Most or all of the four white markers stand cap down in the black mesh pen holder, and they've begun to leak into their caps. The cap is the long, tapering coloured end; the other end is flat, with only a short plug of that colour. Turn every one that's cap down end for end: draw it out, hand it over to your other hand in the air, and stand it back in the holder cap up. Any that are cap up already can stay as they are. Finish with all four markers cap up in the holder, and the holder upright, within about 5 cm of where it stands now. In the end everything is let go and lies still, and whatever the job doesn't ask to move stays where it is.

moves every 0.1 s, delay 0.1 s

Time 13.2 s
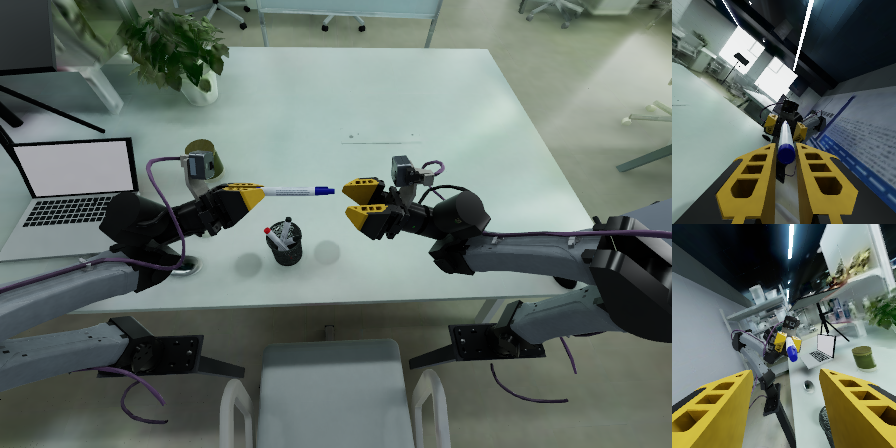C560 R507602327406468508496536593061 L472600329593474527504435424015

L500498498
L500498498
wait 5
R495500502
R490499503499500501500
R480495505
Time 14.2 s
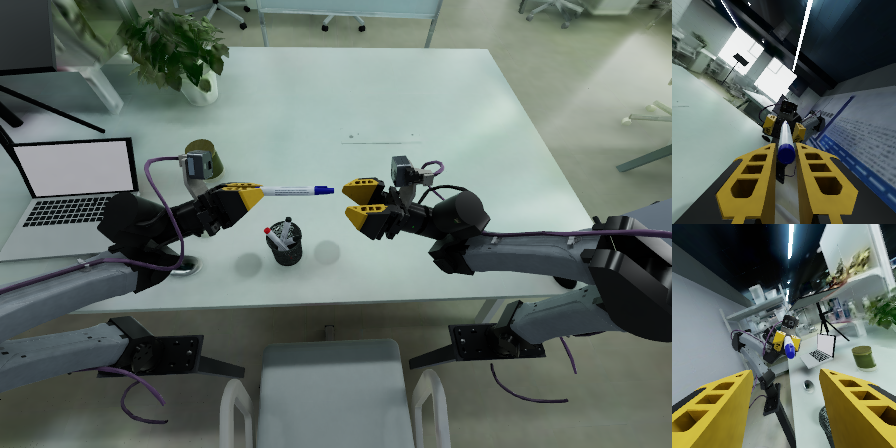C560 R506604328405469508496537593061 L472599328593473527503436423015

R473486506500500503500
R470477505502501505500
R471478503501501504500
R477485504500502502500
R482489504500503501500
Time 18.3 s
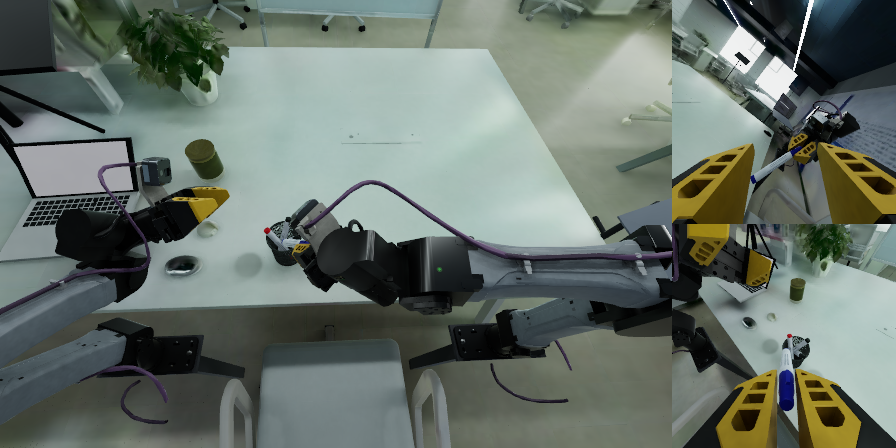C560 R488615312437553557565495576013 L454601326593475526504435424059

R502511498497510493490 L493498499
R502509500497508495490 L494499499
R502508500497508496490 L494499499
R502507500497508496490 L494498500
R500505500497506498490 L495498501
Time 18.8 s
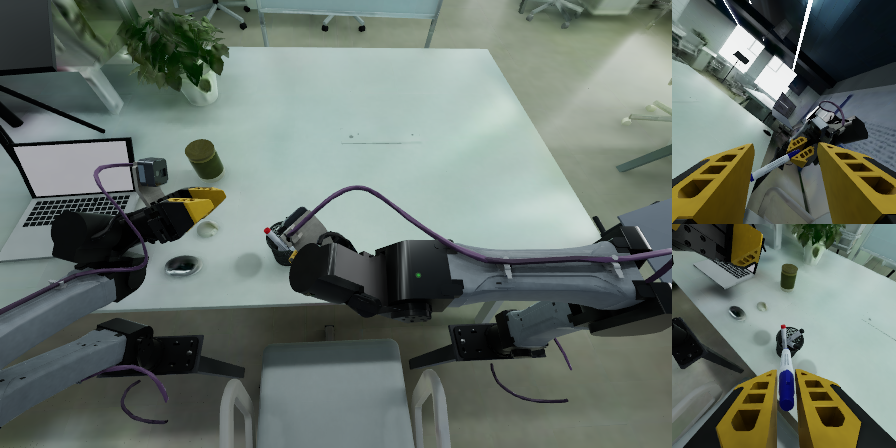C560 R487618311448559561569488571013 L452601326593474526503435424059

R501504500498505500490 L496499500
R502504502498504502490 L497499500
R501502502498504503490 L497499501
R500502502497504504490 L497499501
R499502501497503504490 L497499501
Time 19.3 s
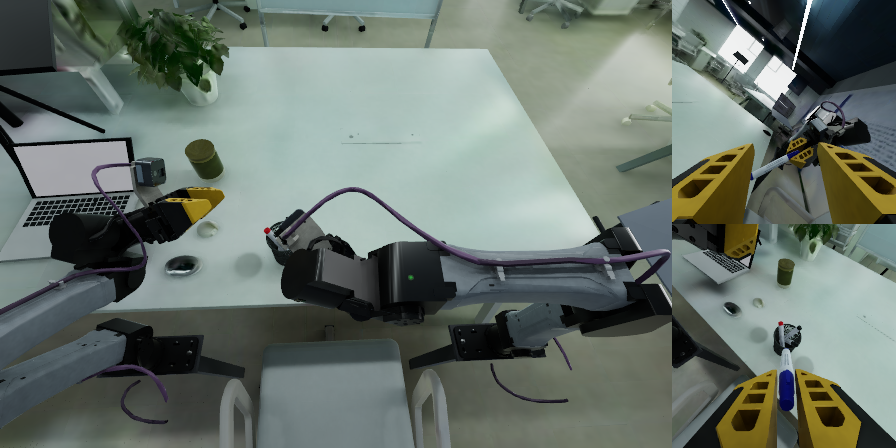C560 R488619311450560562570486570013 L452601326593474526503436424059

R499502501498503503490 L498500501
R499502501498502502490
R499502501
R499502501
hold
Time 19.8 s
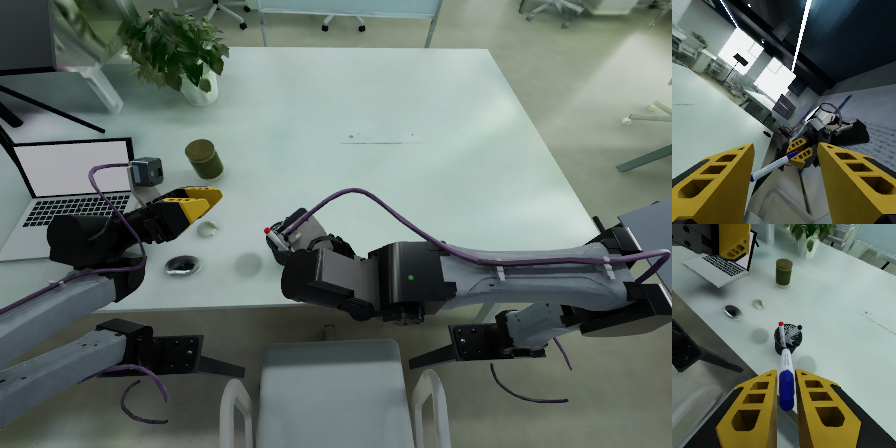C560 R488619311450560562573489568013 L451601326593473526503436423059

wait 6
R495502504501497498490
R491503509501495496490
R480506517502490492490
R471506526503485489490
R475499520503486492490
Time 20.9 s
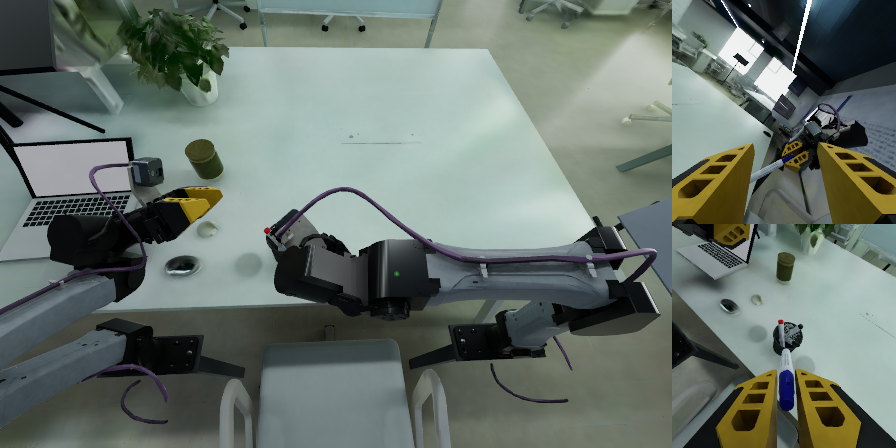C560 R484623315453564561568482571013 L451601326593473526503436423059

R479502517502486493490
R480505513502485493490
R482507512501488495490
R487509512500492497490
R491503505499494499490
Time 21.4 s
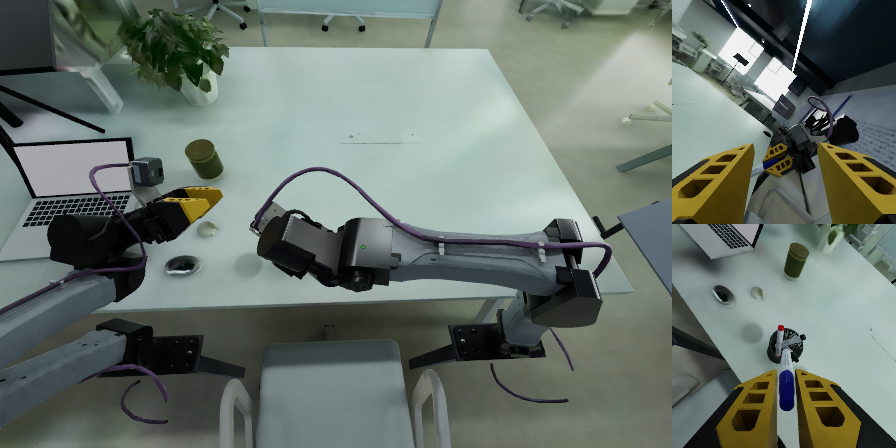C560 R479629322454568557557473578013 L451601326593473526503436423059

R492496501499495502490
R493494500499496502490
R494494501500497503490
R495494501500498503490
R495494501500498502490
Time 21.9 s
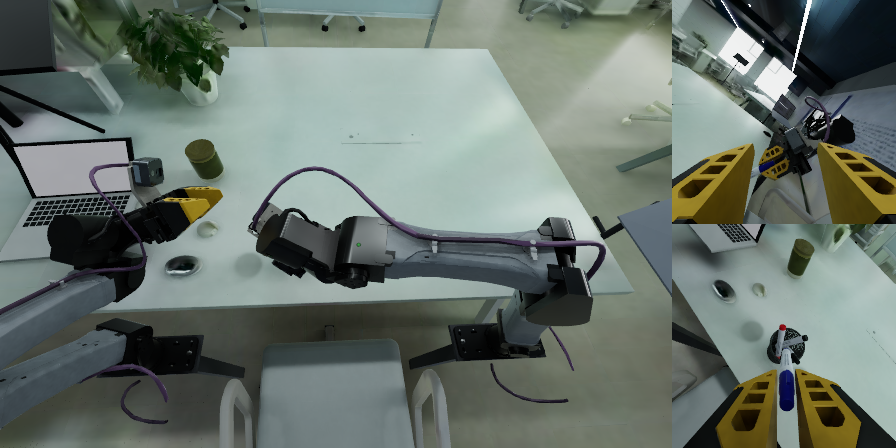C560 R478630322453568556555473579013 L451601326593473526503436423059

R498499504498498498490
R499504506497499495490
R498516510495499490490
R500530512494499484490
R502541510492499480490
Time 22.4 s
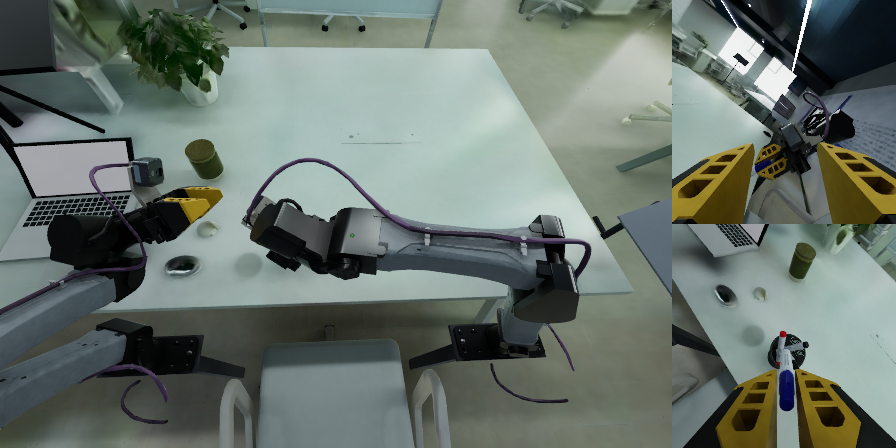C560 R474631326454571553553474581013 L451601326593473526503436423059

R506546507491499478490
R508545505491499479490
R509543504491499480490
R509539505492499482490
R510538506493499483490
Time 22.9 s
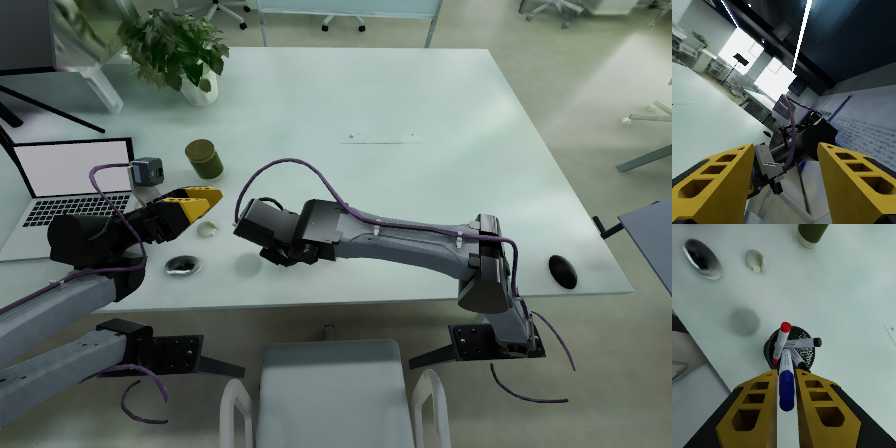C560 R471646331469583547548472583013 L451601326593473526503436423059

R510533504495499487490
R509528502496499491490
R509517499498499494515
R508512497498500495515
R509507495499501495512
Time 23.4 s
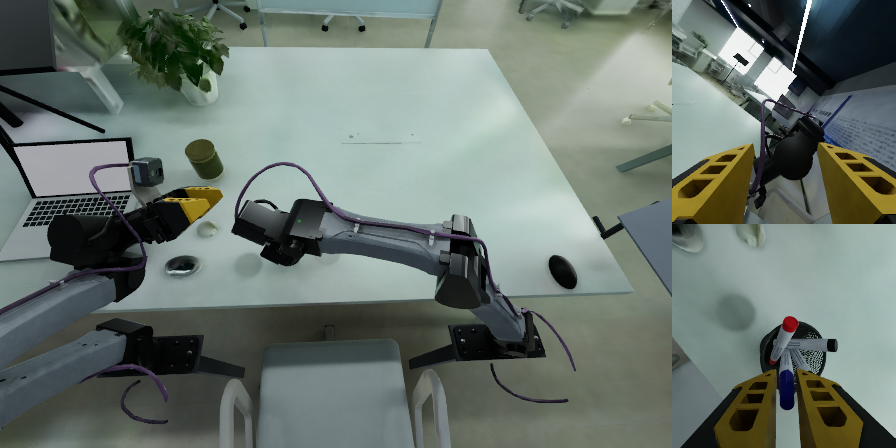C560 R472654333474586544545471584026 L451601326593473526503436423059

R509502493500502495500
R509497492500502495500
R510492491501502495500
R511484491501503496500
R513481489501503495500
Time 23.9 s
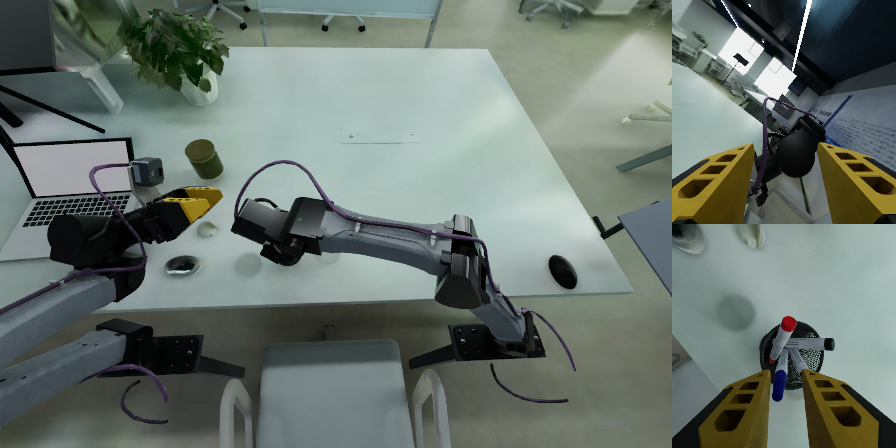C560 R472651332474586544546471584026 L451601326593473526503436423059

R514472485499502498500
R514466481496502500500
R517475486493504503500
R518478491491506507500
R519487497489509511500
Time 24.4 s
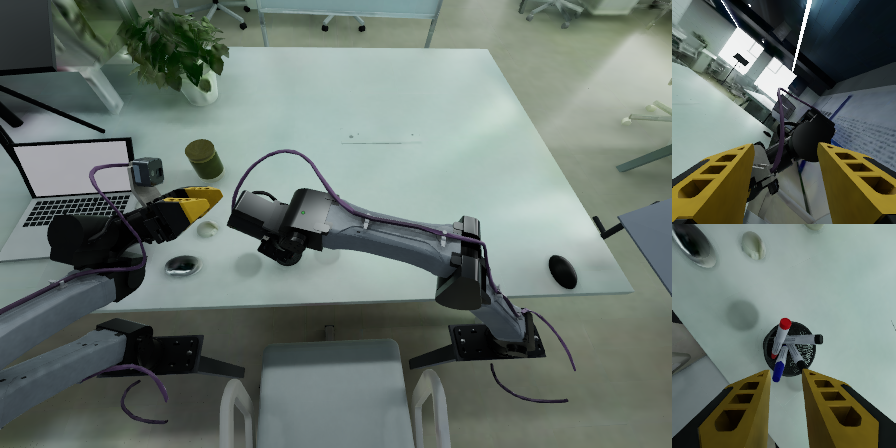C560 R473646330473587541548475584026 L451601326593473526503436423059

R517488502487511517500
R513487510487514522500
R509486512487514525500
R504485510487514527500
R502485508487513528500
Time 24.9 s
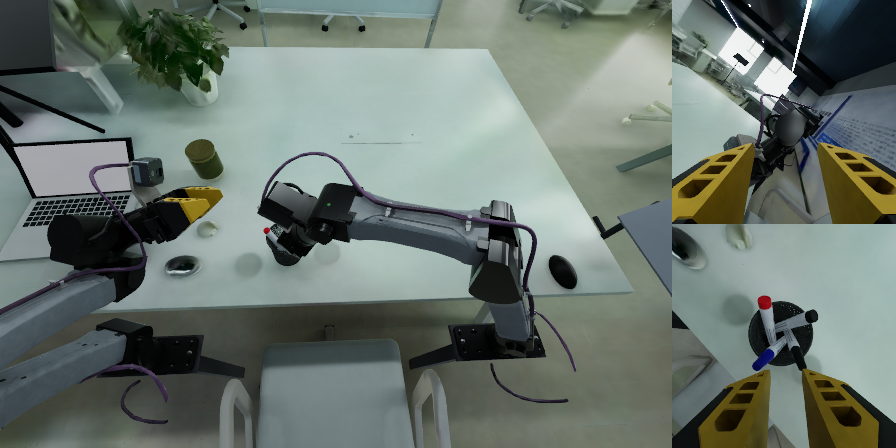C560 R481651334465588532563497578026 L451601326593473526503436423059

R501482506487513529500
R502479506487513529500
R498475502491510523500
R498473502492509522500
R498474500492508521500
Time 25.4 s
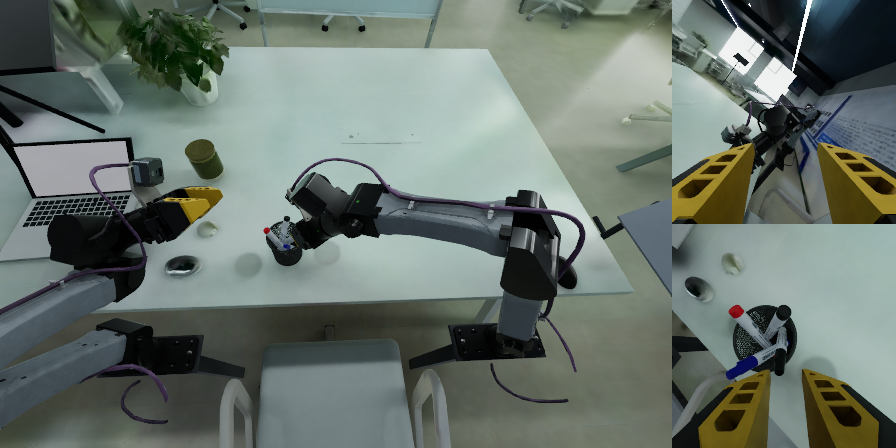C560 R483652338450582527572522566026 L451601326593473526503436423059

R504479500491508520500
R505479502491508519500
R503478502492508519500
R502477501493506517500
R501476499495505515500
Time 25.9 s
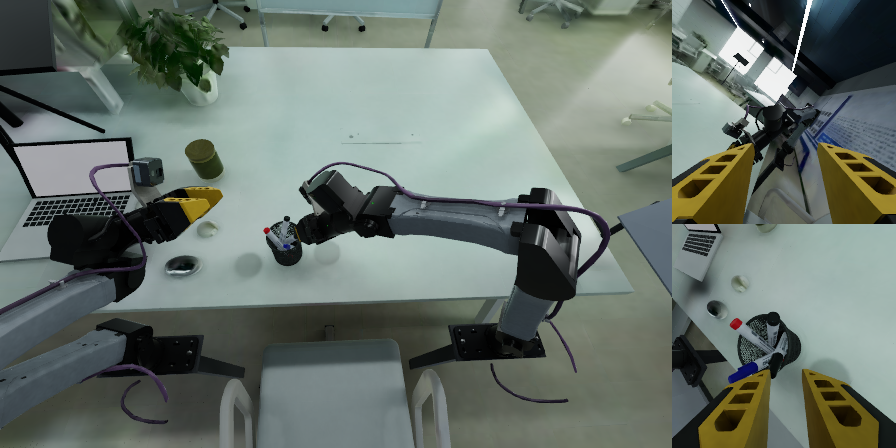C560 R486654340440576525574540555026 L451601326593473526503436423059

R500476498496504514500
R500477497497503511500
R501478496498502509500
R501479497499501507500
R502480496500501506500
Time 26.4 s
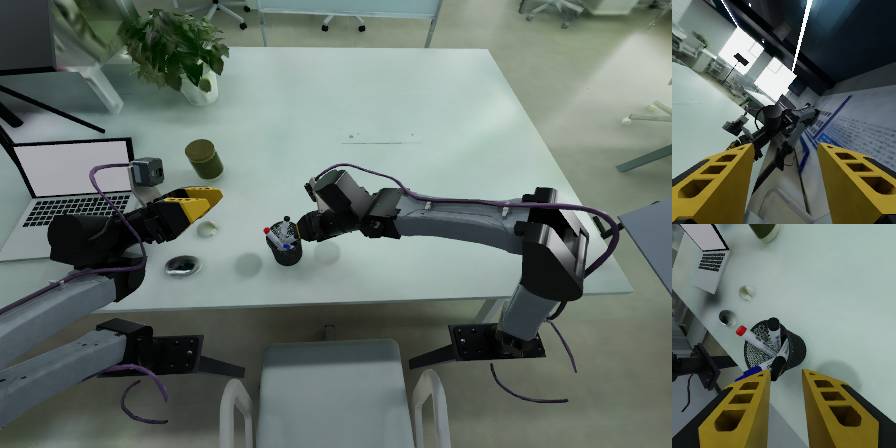C560 R485652340436573524572547551026 L451601326593473526503436423059

R503481496500501505500
R502483497500500505500
R501488498500500503500
R500497499
R501504499
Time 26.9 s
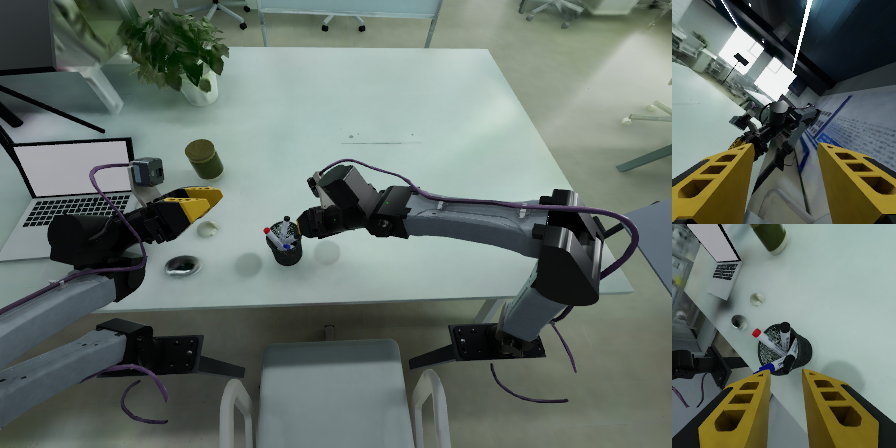C560 R486646340432569525570551551026 L451601326593473526503436423059

R501505499
R501505500
R501504500
R501504500
R501504500
R501504500
R501504500
R501504500
R501504500
R501504500
R501504500
R501504499
R500504499
R500504499
R500503499
R500503499
R495504505500498500500
R489505511502495501500
R479507521504491504500
R469503530507487507500
R470493526508489509500
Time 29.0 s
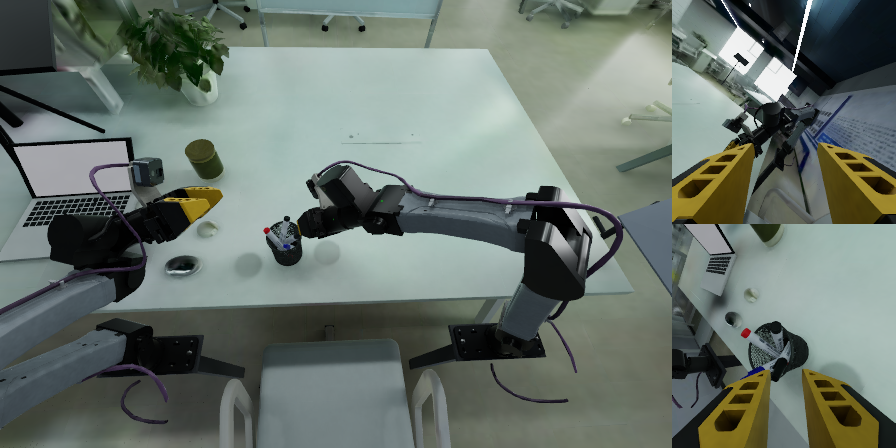C560 R484653344433571520569550552026 L451601326593473526503436423059

R470485521509489510500
R471481517509489510500
R474480513508491509500
R481484511506494508500
R488487506505496506500
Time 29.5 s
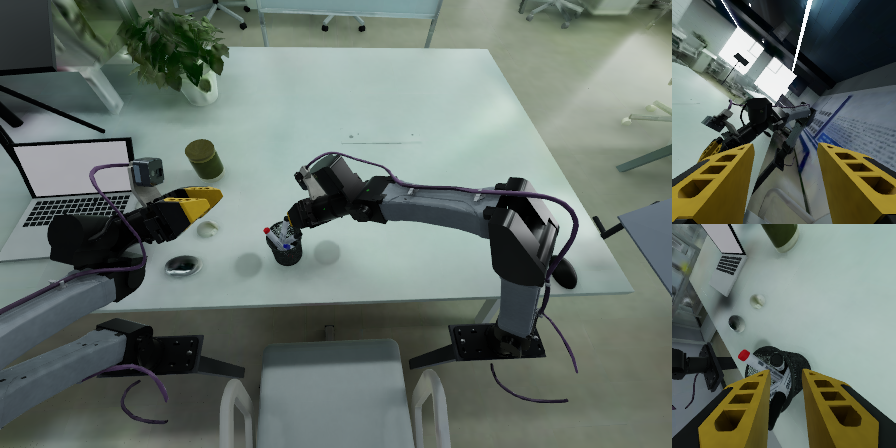C560 R478653349428567517562551560026 L451601326593473526503436423059

R488487506505496506500
R489488506505497505500
R489488506505497505500
R489491505504499504500
R490496502503500503500
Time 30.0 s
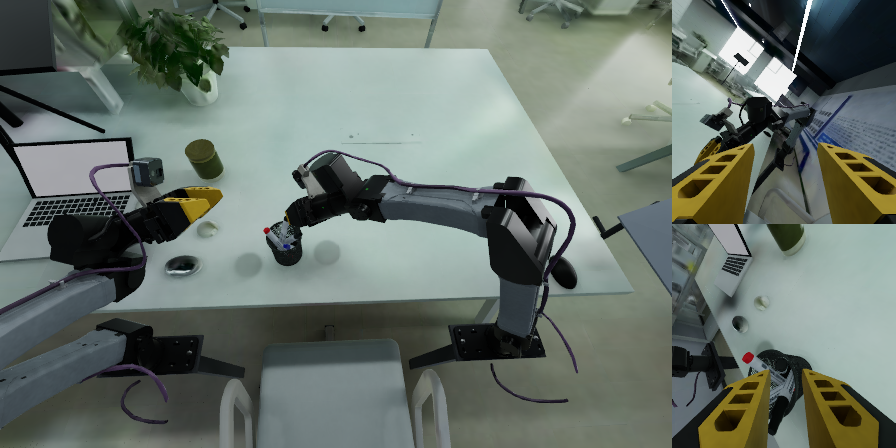C560 R476651350425564517558552563026 L451601326593473526503436423059

R490503499
R488510496501502500500
R488513495
R488512496500503500500
R489507495
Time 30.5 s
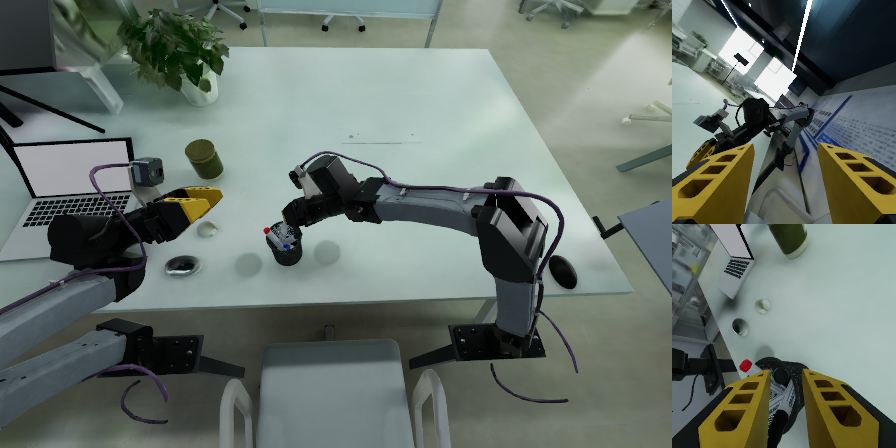C560 R474655350425563517558552563026 L451601326593473526503436423059

R491503497501503501500
R494499500501502501500
R497498502501500501500
R498499501
R498500500
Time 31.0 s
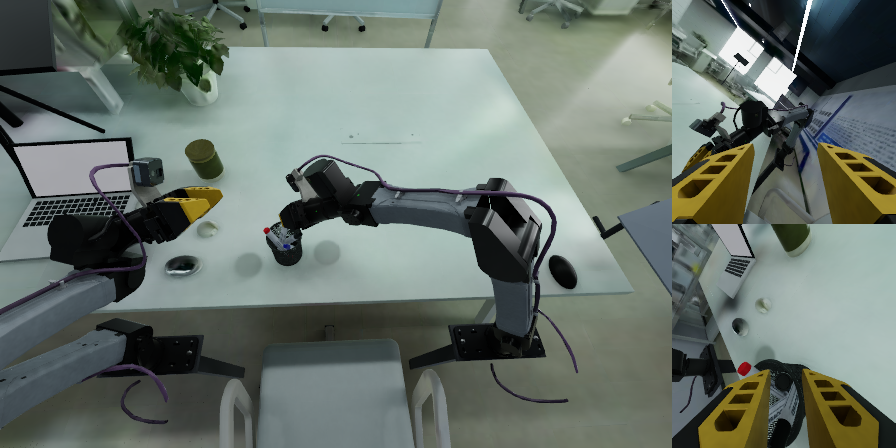C560 R472656350424563517557552564026 L451601326593473526503436423059

R497500498
R497500498
R497500498501500500480
R497500498501500500480
R498500500500501500490
R500501501500501499492
R502498498501501498492
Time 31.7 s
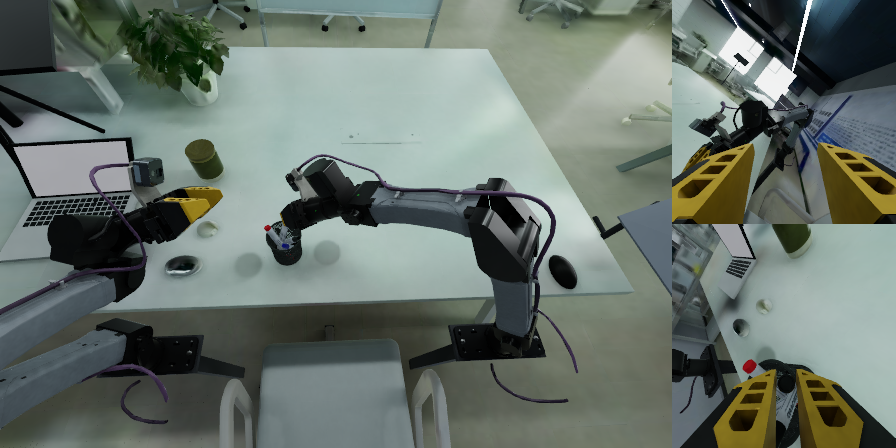C560 R472655350423562517557552564015 L451601326593473526503436423059

R504494494501502497492
R504490493503502496490 L501500501501499501500
R504486493505502495490
R506476495509501493490 L501500503503496501500
R507467495513501491490 L502498503506494502500
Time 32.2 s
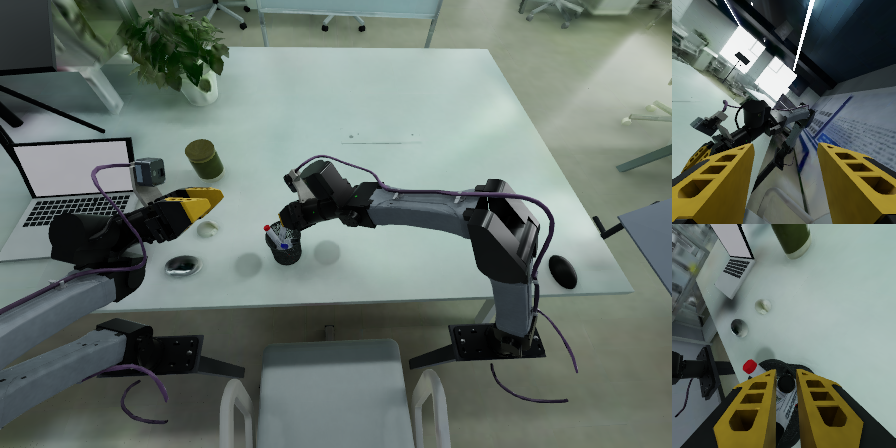C560 R471655349426564520559548565015 L451602326593475527504434425059

R511455500514501492490 L502497505509491502500
R515445504513502493490 L503495506511489503500
R519437509509501496490 L504495507512488503500
R522432511505500498490 L504495508512487503500
R522441507 L502494507511489502500
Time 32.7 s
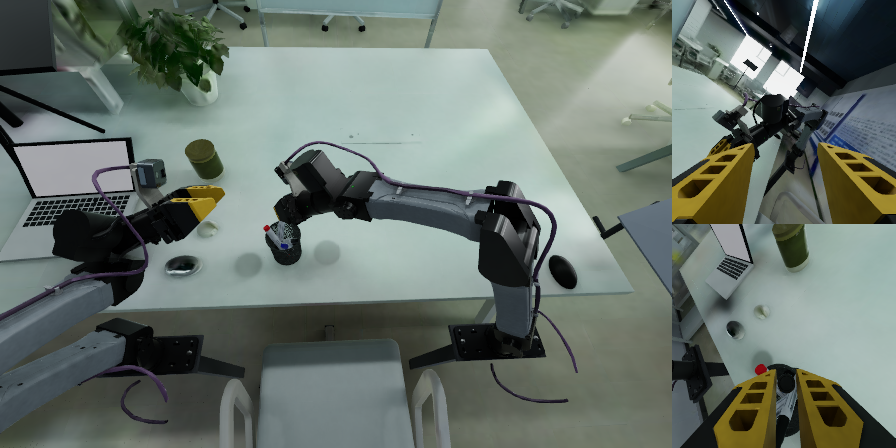C560 R470643351430566527561536571015 L452603329591476535515440421059

R525450509497502500490 L502493508512488503500
R526458510493503500490 L502492508513487503500
R523458509487502505490 L503491508514486503500
R520459508483502510490 L503489508515485503500
R518467506479502514490 L502489509515484504500
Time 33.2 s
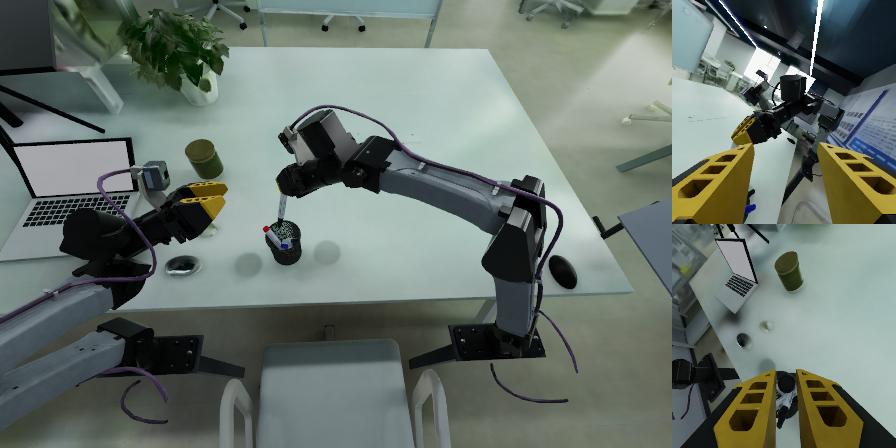C560 R474627359427563527561542567014 L453605332587477544528448419059

R516472503477501516490 L502489509516484504500
R512469501476500518490 L501488509516484504500
R509464501477500521490 L501487509516484503500
R506459502478500523490 L501488510515484503500
R504457503480500524490 L501489510515484503500
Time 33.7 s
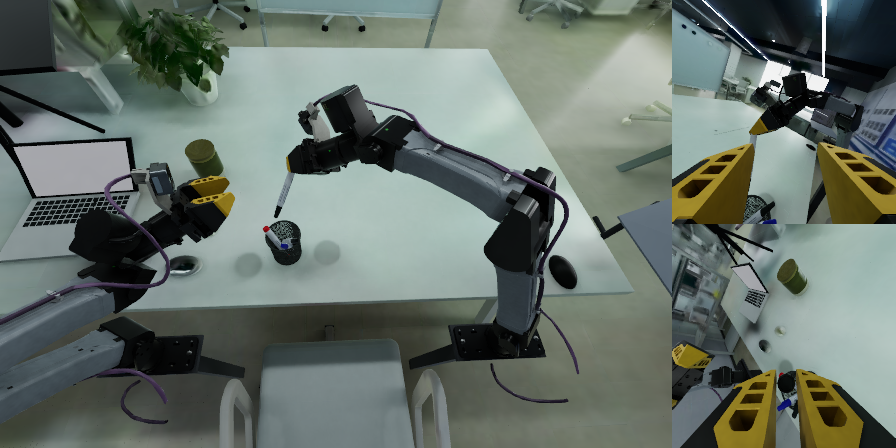C560 R478622365417554515554568550014 L455605335580476555544461419059

R505458503480500524490 L501490511515484504500
R505460502480499524490 L501488510516484503500
R506464501478499523490 L500485508517484503500
R507463500478499523490 L500483507518484502500
R507468496484499518490 L498482504515488500500
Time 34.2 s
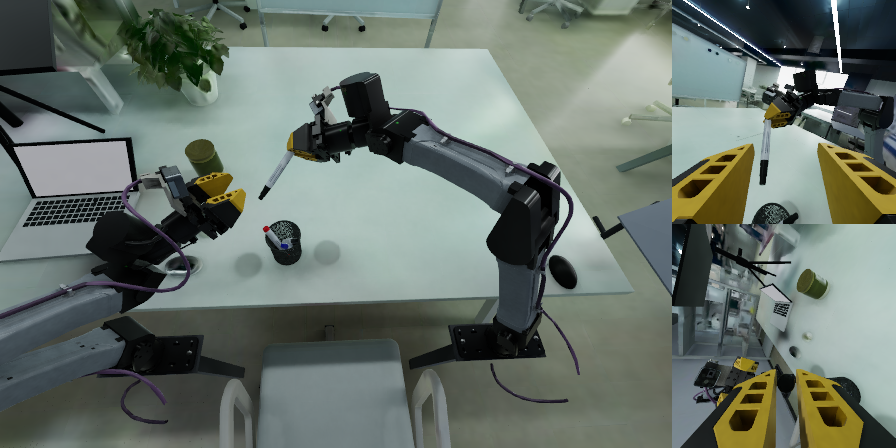C560 R478614369407535508535589528014 L457607339572476565560473424059

R507468495485499517490 L498482503515489500500
R507467494486499517490 L498482502514490500500
R508465495487499516490 L500483501513491500500
R510465496488499515490 L500483500512492499500
R510464496489500515490 L499483499512493499500
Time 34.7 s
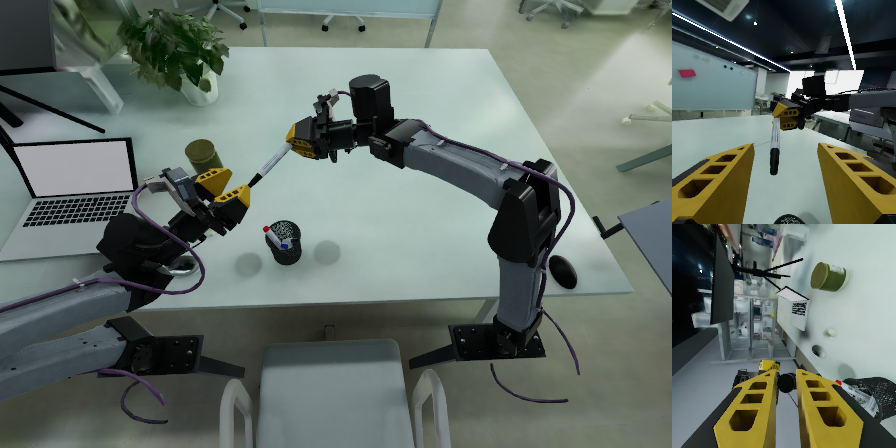C560 R477610371402521505521597511014 L457607342566474571569482430059

R510467495489500515490 L499482499512494498500
R510471494491499512490 L499483498510495498500
R511470494493499511490 L500484497509496498500
R511469495494499511490 L500483496509497498500
R511474494496499508490 L501484496509498498500
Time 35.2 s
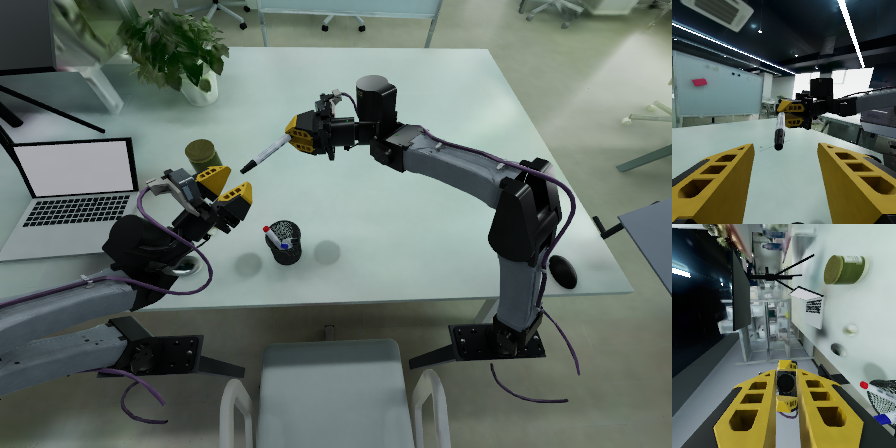C560 R477607372401510504510600499014 L456607343562471573573486433059

R511478494497499506490 L501485496508499498500
R511480493499499504490 L501485495507500497500
R511483493499499503490 L501484494507500497500
R511484493 L501485494506500497500
R511484493 L501487495505500497500
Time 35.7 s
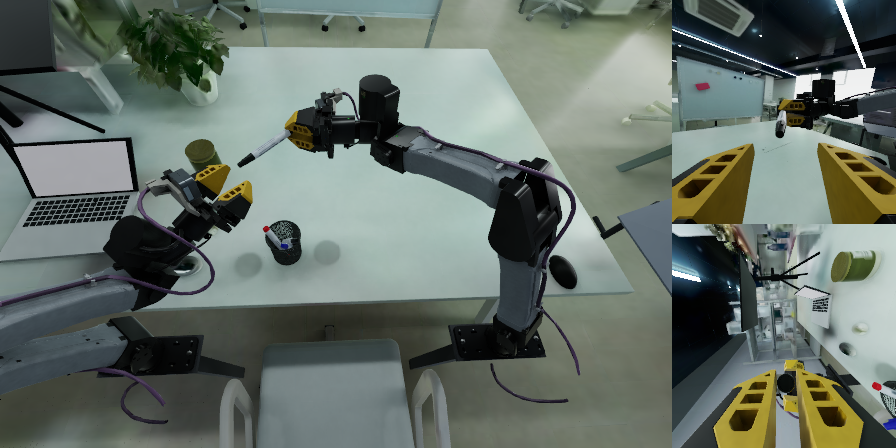C560 R477605372400507504507600496014 L457605343561469573573488433059

R510483494 L500490497504500498500
R508481495502500503490 L500493499
R505485496502500502490 L500496500
R501495497
R499504500
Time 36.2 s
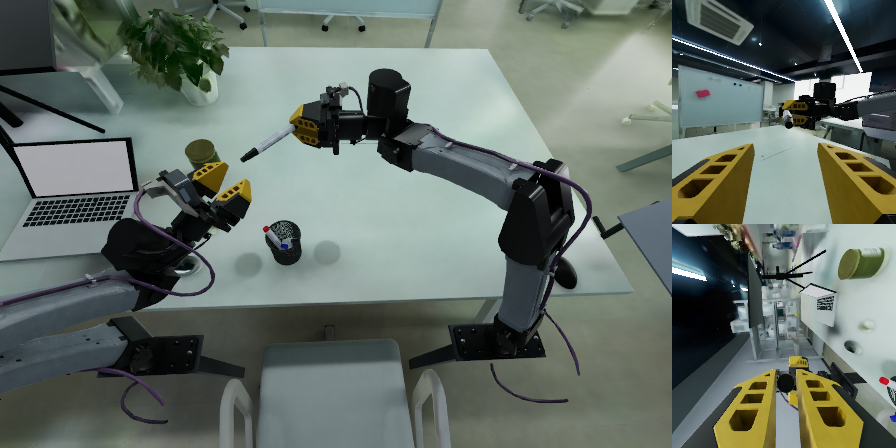C560 R480599370400504504503600497014 L457603342560465572573489433059

R498509502
R498508502
R498508501
R498508502
R498507502
R498507501
R498506502
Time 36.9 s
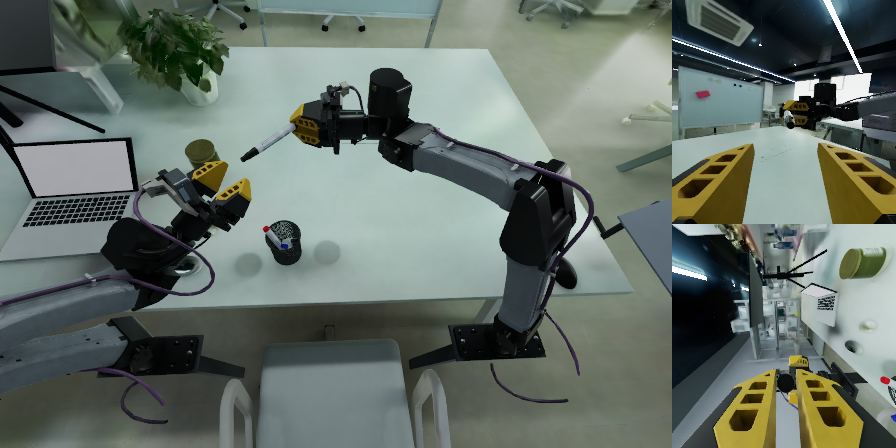C560 R480599370400504504504600497014 L457603342560465571573489433059

R498506501
R498506501
R498506502
R498506502
R498506501
R498505501
R498505501
R499504501
R499504501
R499503501
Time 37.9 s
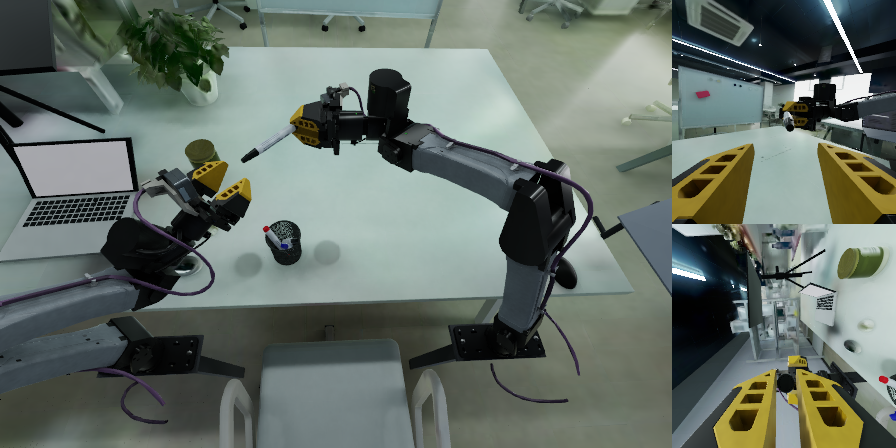C560 R480601370400505504505600496014 L457603342560465572573489433059

hold
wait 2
R500498500
hold
L504498503
R500498500 L508497506
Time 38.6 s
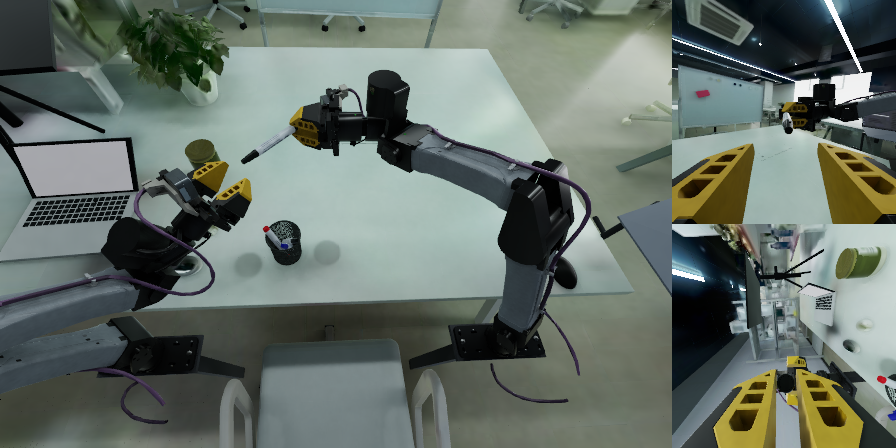C560 R480601370400505504505600496014 L457603342560465572573489433059

L515494514500499499500
L520494518
L519492520
L515489518502498498500
L509490513503498498500
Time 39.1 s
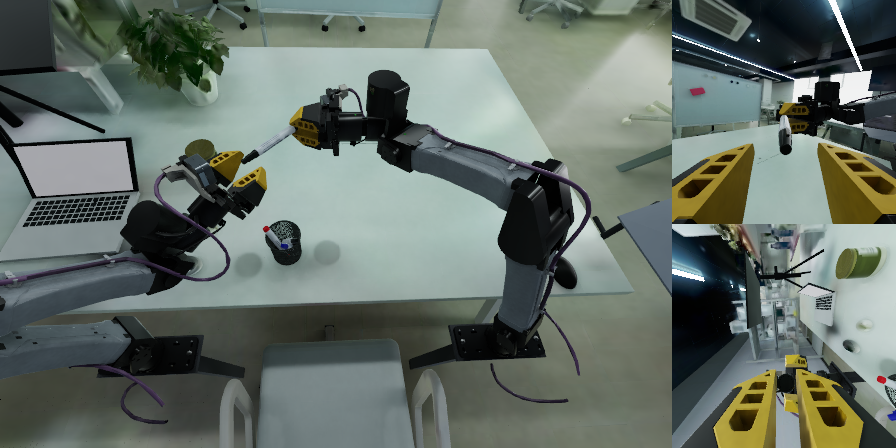C560 R480601370400505504505600496014 L464601349561467572573489432059

L506492508502498499500
L502495503502498499500
L500495501502498499500
hold
hold
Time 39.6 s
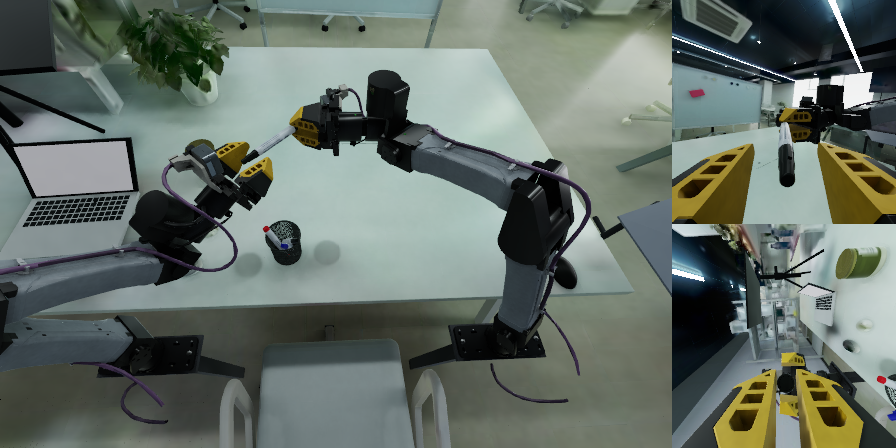C560 R480601370400505504505600496014 L466599351561466572573489432059

L499499500502498499466
L499499500502498499466
L499498500502498499464
L499498499502499499480
L499497499501499499491
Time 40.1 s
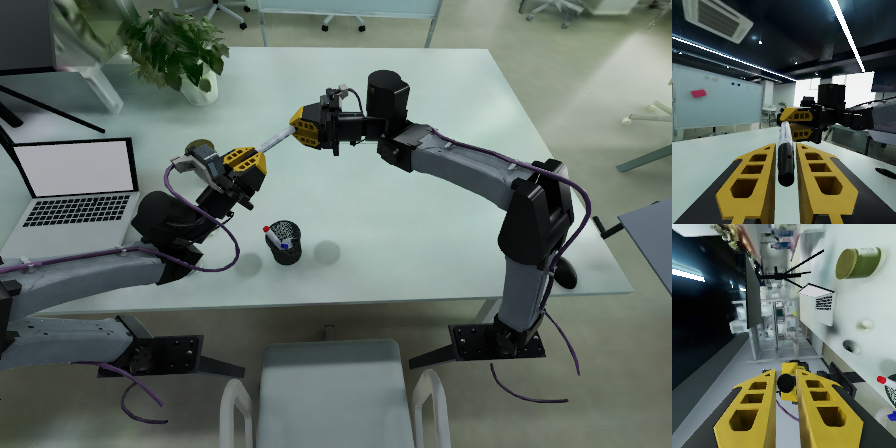C560 R480601370400505504505600496014 L466600352560466572574489433015

L499497499501500499493
L499498499501500499493
L499498499501500499493
R500499500500500500540 L497503498499501501490
R500500500500500500540 L496509496498502503490
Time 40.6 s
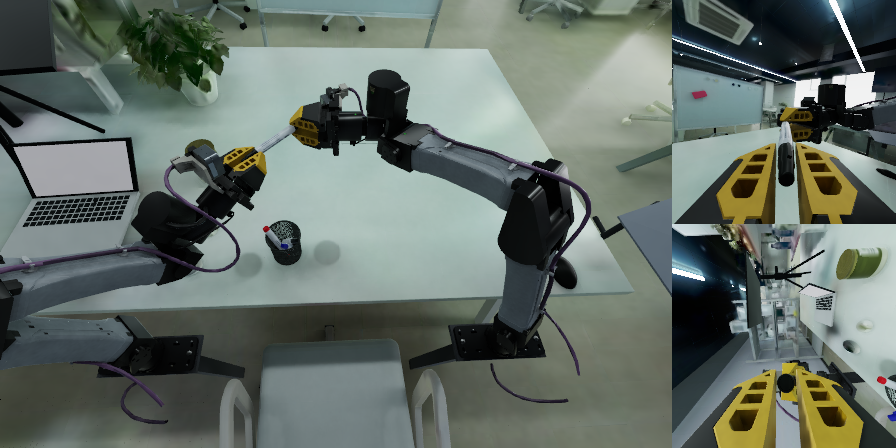C560 R480601370400505504505600496027 L466599352560465572574489434015

R502500499500500500533 L494510494497502504490
R504500499500500500507 L493511491496502504490
R509500499 L490512487493503507490
R514500499 L489516485489503510490
R519500499 L491519486484504515490
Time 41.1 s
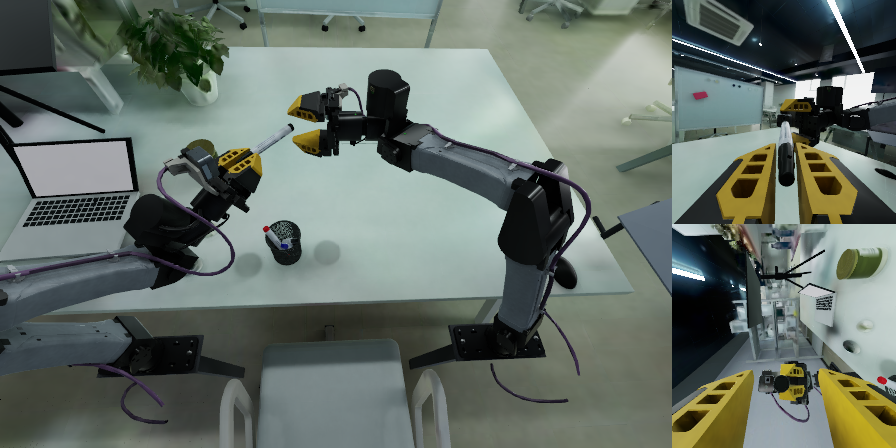C560 R480601370400505504505600496059 L464597348560466572574489434015

R524498498 L494525488479505519490
R525491496 L497531492475505522490
R525482492504499503500 L499530493474505524490
R523475490505498504500 L498528493474505524490
R522473489506498504500 L497529491473505524490
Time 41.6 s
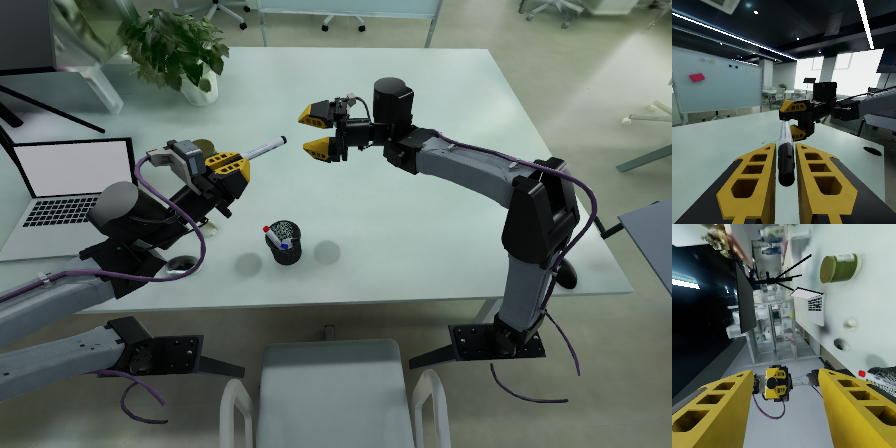C560 R485607372401509505509599491059 L461597344565490575574490434015

R522475490506498504500 L496530490473505524490
R522480491505498504500 L495531488473506524490
R522482491505498503500 L493532485473506523490
R521482491505499503500 L492534484472506523490
R521480490505499503500 L492538483471506524490
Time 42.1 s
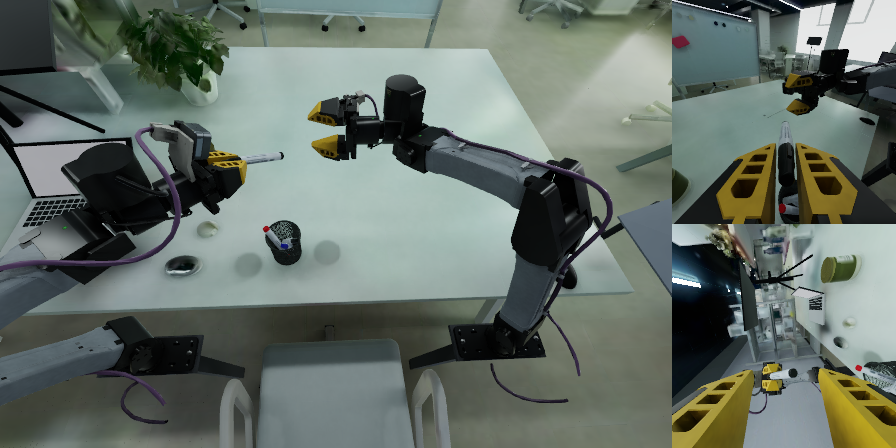C560 R490606373400509505508599491059 L461597343566523572575491434015

R521479490505498503500 L491540482471506524490
R521479490506498504500 L490539480471506523490
R522482491505498503500 L488537479471506522490
R521484490505499503500 L488534478471505522490
R520483490505499503500 L487531477473505520490
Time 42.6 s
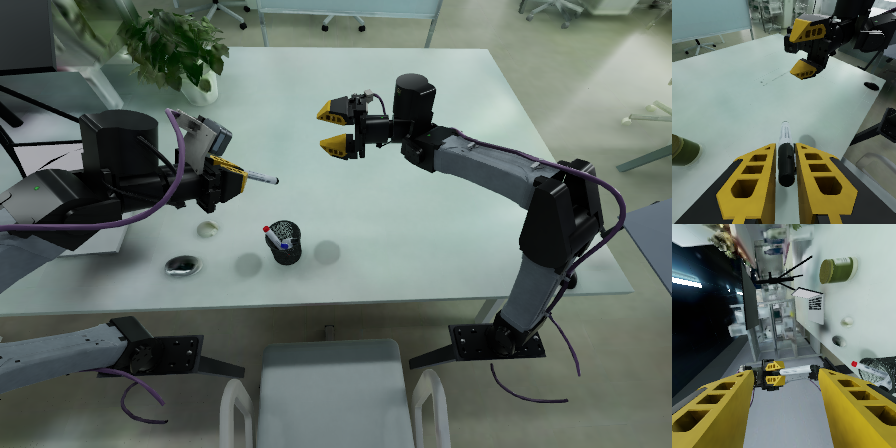C560 R495606373400508505508599491059 L460604341558556559574493434015

R517481489506498503500 L487528477477504516490
R516480490506498503500 L487527476478504515490
R516481490506498503500 L488524476479504514490
R516482490505499503500 L490520478480504513490
R515483490505499503500 L490519479482504511490
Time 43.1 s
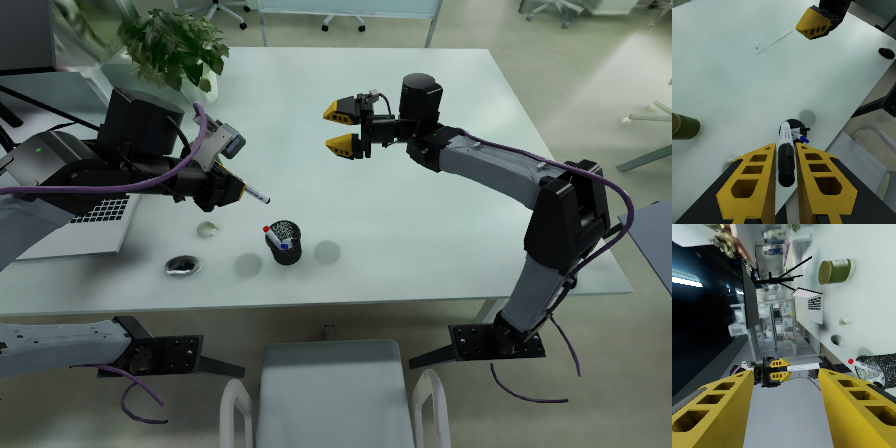C560 R497606373400508504508599492059 L458609339548574546574493433015

R514483490505499503500 L490518479483503510490
R512482490505499503500 L491515480486503507490
R511482490505499503500 L492511482488502505490
R510482490505499503500 L492509483490502503490
R510482489505498503500 L494507485491502502490
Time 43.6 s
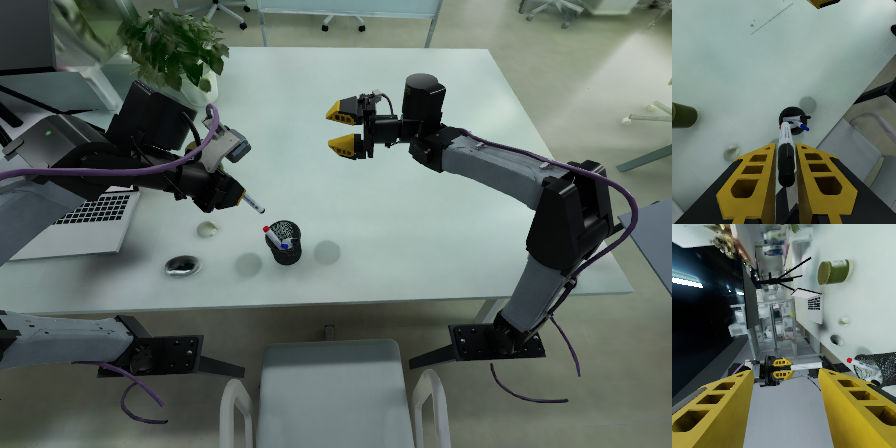C560 R498606373400508505508599492059 L457611337543581540574493433015

R510482490505499503500 L495508486492502502490
R509483491505499503500 L495507486492502501490
R506487495504499502500 L496506487493502501490
R502496498 L497505490494501501490
R500503501 L498503494496500500490
